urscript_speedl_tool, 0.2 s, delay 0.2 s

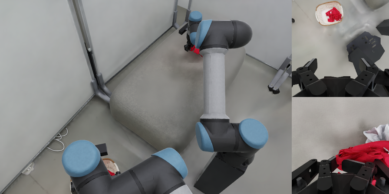R 304 1210 1176, 5 100 8, 69 -9 71, 4. L -137 774 163, -1 100 -1, 97 1 22, 85. Camera 1677, 0 84 54, 100 0 0

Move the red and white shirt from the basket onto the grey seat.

speedl(in_tool([-0.001, 0.001, 0.002, 0.00, 0.00, 0.00]), a=5) # right
rq_move(254) # right
speedl(in_tool([0.000, 0.000, 0.000, 0.00, 0.00, 0.00]), a=5) # left
rq_move(0) # left
